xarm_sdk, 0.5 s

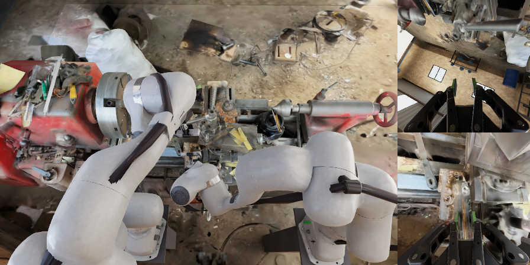R 229 151 55, 53 -15 -83, 4 -98 20, 34. L 400 172 441, 82 -30 -49, 8 91 -41, 44. Camera -117 126 1129, 45 3 -89, 3 -100 -2
right.set_servo_cartesian([229.1, 150.9, 55.1, 166.2, -31.1, 9.3])
right.set_gripper_position(334)
left.set_servo_cartesian([399.7, 171.7, 440.6, -140.4, 50.2, -152.7])
left.set_gripper_position(429)

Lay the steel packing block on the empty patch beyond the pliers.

right.set_servo_cartesian([229.3, 148.1, 57.5, 165.9, -31.3, 9.4])
right.set_gripper_position(3)
left.set_servo_cartesian([399.7, 171.6, 440.7, -140.3, 50.2, -152.7])
left.set_gripper_position(422)
